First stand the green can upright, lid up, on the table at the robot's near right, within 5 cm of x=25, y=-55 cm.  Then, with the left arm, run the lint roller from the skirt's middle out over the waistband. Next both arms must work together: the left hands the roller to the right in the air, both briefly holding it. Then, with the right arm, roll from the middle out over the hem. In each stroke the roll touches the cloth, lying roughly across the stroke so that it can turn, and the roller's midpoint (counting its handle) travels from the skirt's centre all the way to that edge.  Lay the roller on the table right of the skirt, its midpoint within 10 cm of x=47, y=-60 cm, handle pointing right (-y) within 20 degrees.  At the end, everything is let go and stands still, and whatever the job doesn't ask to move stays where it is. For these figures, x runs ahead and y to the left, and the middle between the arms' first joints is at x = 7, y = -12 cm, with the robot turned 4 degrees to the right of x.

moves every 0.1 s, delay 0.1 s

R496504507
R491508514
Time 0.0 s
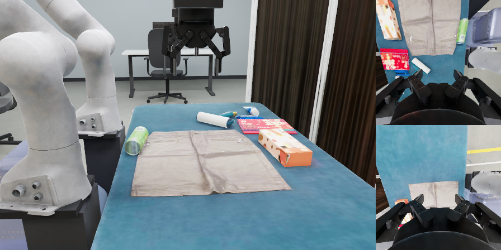C518 R504524417500600500400500497085e386439412 L495524541499600497400499496085e378439538

R484515525501501501500
R477522535
R473526540502502502500
R471527541502503501500
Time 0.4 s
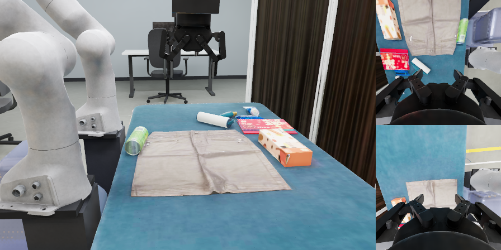C518 R501527423497600500400497497085e386439412 L495524541499600497400499496085e378439538

R471527540502503500500
R472527539502503500500
R478520529502503499500
R478520528502503499500
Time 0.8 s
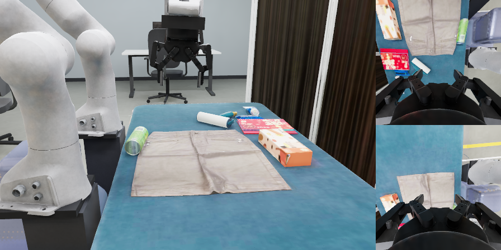C518 R494534435495600501400495498085e384440411 L495524541499600497400499496085e378439538

R477521530502503499500
R474524535502503500500
R479520528
R478521528
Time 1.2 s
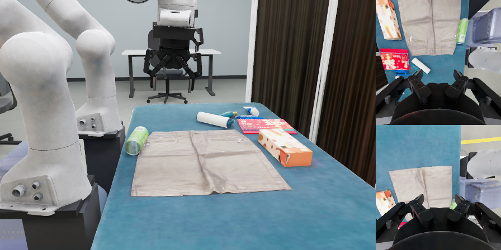C518 R489539443493600503400493499085e382441409 L495524541499600497400499496085e378439538

R478522530501503499500
R475525535502503500500
R480521527501503500500
R479522527501503500500
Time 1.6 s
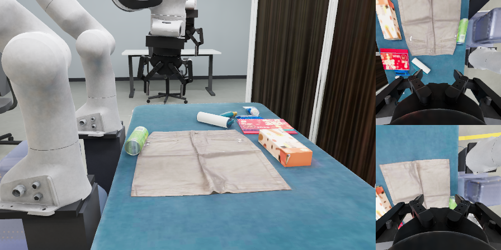C518 R483544452493600504400493500085e382441408 L495524541499600497400499496085e378439538

R479523529502503501500
R476527535502503501500
R481523527
R480524528501503501500
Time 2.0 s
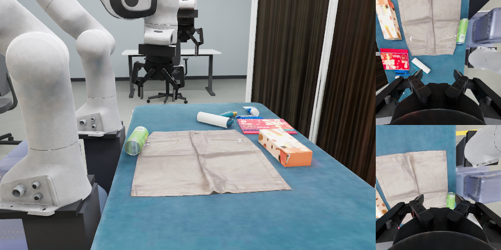C518 R477549461492600505400492501085e383441407 L495524541499600497400499496085e378439538

R479525530501503502500
R476527535501503502500
R481523528501502502500e516492510
R480525528501502502500e519491513
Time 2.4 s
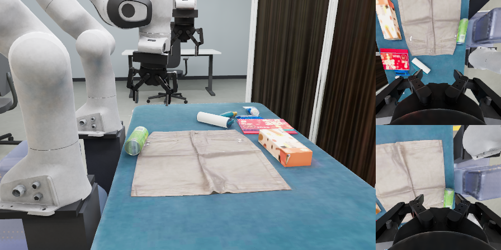C518 R472554469491599506400491502085e387439407 L495524541499600497400499496085e378439538

R480527529501503502500
R477530532501503502500
R481525525500503502500
R481527523500502503500
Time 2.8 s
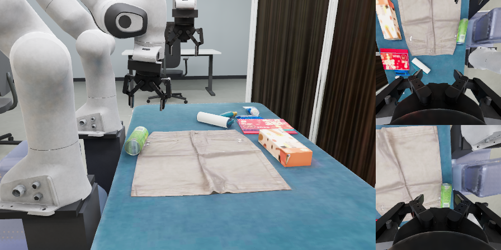C518 R466560477490599508401490503085e392437411 L495524541499600497400499496085e378439538

R483526520501503503500
R483526521501503502500
R484525519501502502500
R485522517
